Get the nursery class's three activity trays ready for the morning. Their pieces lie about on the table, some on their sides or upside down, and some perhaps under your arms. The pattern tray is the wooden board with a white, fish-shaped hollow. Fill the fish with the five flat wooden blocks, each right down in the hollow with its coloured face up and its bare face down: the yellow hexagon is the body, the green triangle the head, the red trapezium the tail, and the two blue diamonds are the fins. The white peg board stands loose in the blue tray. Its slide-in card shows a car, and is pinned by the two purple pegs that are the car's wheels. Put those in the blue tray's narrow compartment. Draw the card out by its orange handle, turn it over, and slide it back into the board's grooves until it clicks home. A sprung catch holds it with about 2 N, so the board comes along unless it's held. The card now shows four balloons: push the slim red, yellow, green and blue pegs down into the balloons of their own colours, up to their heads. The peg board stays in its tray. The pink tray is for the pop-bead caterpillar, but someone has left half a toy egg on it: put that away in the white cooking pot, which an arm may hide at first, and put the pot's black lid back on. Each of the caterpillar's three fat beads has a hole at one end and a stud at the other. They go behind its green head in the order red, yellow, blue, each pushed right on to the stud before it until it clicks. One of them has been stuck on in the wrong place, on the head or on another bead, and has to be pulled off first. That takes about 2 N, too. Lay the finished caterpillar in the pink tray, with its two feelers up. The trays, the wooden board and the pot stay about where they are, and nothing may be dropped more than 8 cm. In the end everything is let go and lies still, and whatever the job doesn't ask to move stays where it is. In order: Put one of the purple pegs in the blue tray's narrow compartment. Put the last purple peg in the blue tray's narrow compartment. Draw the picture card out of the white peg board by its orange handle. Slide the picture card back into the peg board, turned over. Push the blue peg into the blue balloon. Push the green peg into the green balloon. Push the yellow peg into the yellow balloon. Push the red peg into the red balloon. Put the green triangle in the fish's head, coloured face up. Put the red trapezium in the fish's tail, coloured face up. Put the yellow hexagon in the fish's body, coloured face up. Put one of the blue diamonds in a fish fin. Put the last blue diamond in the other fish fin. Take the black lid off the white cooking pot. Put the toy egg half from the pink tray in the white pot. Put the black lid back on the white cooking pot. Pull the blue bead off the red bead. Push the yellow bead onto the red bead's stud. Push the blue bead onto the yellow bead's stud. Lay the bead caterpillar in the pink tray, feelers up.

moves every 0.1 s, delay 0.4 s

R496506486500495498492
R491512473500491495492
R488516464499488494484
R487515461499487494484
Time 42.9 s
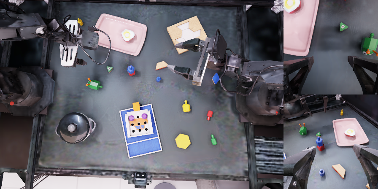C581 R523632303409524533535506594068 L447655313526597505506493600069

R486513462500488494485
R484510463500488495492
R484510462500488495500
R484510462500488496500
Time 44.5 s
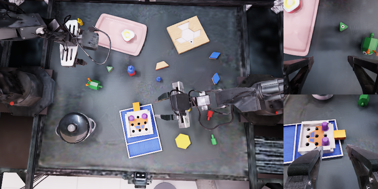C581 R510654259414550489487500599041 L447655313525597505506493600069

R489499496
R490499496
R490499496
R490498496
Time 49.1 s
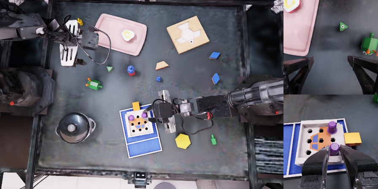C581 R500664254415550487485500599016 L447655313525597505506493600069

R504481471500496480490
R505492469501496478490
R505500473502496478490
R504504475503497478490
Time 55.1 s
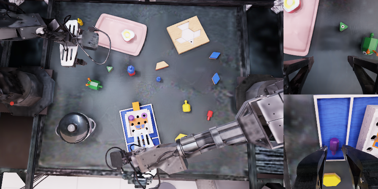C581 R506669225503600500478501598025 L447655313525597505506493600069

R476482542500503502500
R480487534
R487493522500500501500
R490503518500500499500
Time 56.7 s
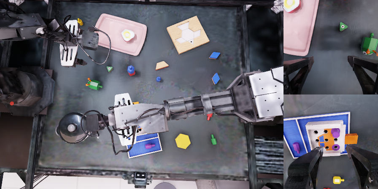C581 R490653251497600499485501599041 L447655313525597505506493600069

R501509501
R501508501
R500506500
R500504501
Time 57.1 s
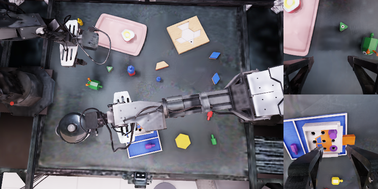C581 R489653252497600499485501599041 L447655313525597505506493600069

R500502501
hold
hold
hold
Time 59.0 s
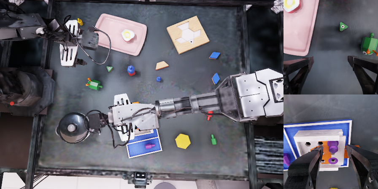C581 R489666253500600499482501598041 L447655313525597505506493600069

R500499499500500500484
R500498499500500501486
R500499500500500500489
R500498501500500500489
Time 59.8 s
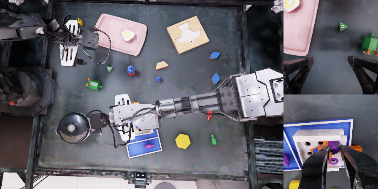C581 R489667253501600499482501598016 L447655313525597505506493600069

R496465499
R497462499
R499467493496499509490
R500470487493498516490
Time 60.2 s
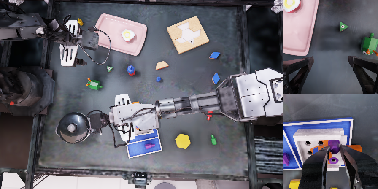C581 R490666253501600499482501598016 L447655313525597505506493600069

R501476483491498520490
R503484481490498520490
R504491479490498520490
R505497477490498521490
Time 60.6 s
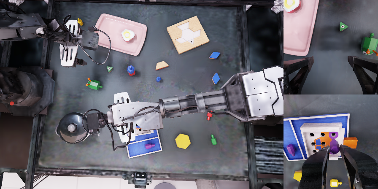C581 R490656252497600498482502598016 L447655313525597505506493600069

R505500476491499521490
R505504476492500521490
R504505476493501521490
R505505476493501521490
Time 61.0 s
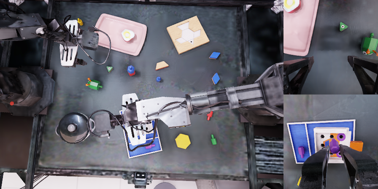C581 R490652247474596487480508598016 L447655313525597505506493600069

R505506477494501521490
R505506478495502521490
R506507477497502522490
R506507477498502522490
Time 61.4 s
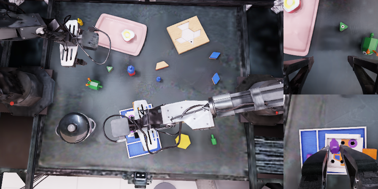C581 R492654240451585479478511597016 L447655313525597505506493600069

R507510475500502522490
R508514475502502521490
R507515482501501513490
R506520489501501506490
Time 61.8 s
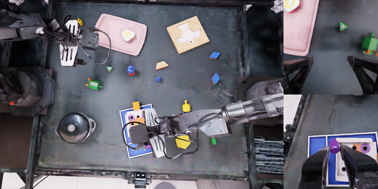C581 R493656233431568477478510597016 L447655313525597505506493600069

R504523494501501503490
R503524495502500502490
R505522492
R505520492501499501490
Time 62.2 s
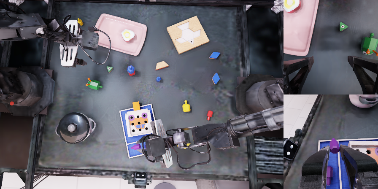C581 R495658226417551478477504597016 L447655313525597505506493600069

R504518493
R504517493
R504516494501499500490
R504515494
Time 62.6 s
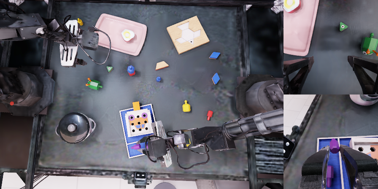C581 R495663225415548480478502598016 L447655313525597505506493600069

R505514495501499500490
R505512496
R504510496
R504510497
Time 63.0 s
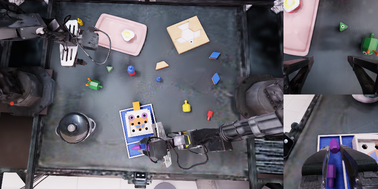C581 R495666224414547480478501598016 L447655313525597505506493600069

R504508495
R504508496
R504508497
R503506498
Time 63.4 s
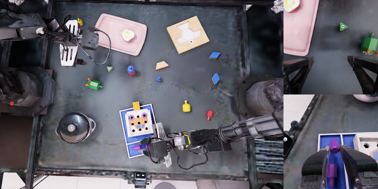C581 R495667224413546480478500598016 L447655313525597505506493600069

R502504499
R501502499
hold
hold
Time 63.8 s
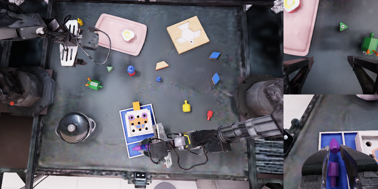C581 R496669223414547480477500597016 L447655313525597505506493600069

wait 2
R500501501500500500514 L506496492501506501500
R500501500500500500509 L511493486502511501500
R508487502500500500506 L515490481502514501500
R517475504 L517489481502515501500
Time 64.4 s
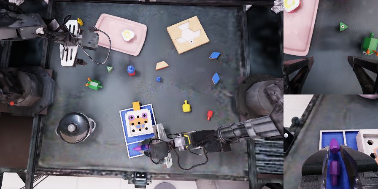C581 R496669223414547480477500597016 L447655313525597505506493600069

R513472502 L513490488502511501500
R521479503500499501523 L510493490502509501500
R531486507501498499523 L510493491501509501500
R538487509502497499513 L512494489501510502500
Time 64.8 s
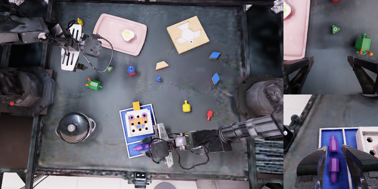C581 R498669224415548480478500597025 L450654308524597503517493598069

R526489506 L510495491501508501500
R526491505501497500500 L510495491501507501500
R532492507501497499500 L510496491501508502500
R539492509501496499500 L512496488502510502500
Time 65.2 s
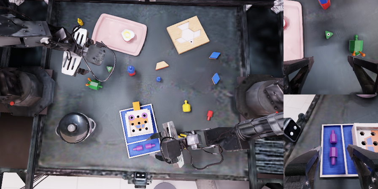C581 R507663225415549479476500597047 L453652303522597502528492596069

R527493505 L509496491502508502500
R526494509503496499500 L509497490501508502500
R530494515505495497500 L511497490501509503500
R532494516506494497500 L512497488501510503500
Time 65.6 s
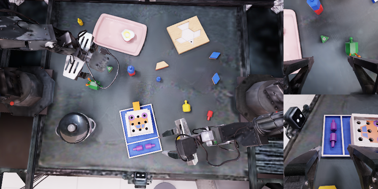C581 R518660228417550477473499596047 L455651300520598501536492593069

R521495520510492495500 L514497484502512503500
R510497525515491493500 L516498482502513504500
R501499529517491491500 L518498479502514505500
R495499528517490491500 L518499479503514505500
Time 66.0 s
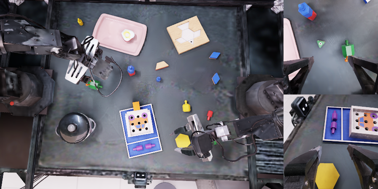C581 R529658231419553474468497595047 L458651296516599500545492589069

R491496524515489491500 L518499478503515505500
R490495525515488491500 L519498478503515505500
R490494524514488490500 L519498477503515505500
R490495524513487489500 L520498477503515505500
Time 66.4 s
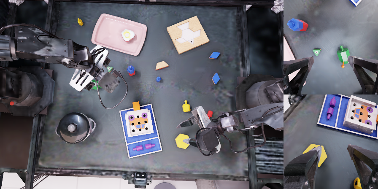C581 R534657238428564475455483588047 L462651289510599500558494581069

R490495523511486489500 L520498476504515504500
R490495523510486489500 L521498476504515504500
R491496522508486488500 L521498475504514504500
R491495522508485488500 L523497473504514504500
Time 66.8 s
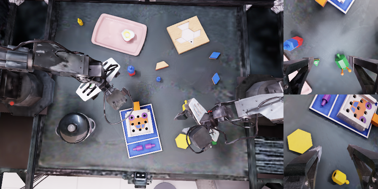C581 R533657246440577478439475575047 L468652281503600502572496570069

R492497522507484487500 L523498472505514504500
R492496522506484488500 L523497471505515503500
R492496522504484488500 L524498469506515503500
R493496522503484487500 L526497469506515502500
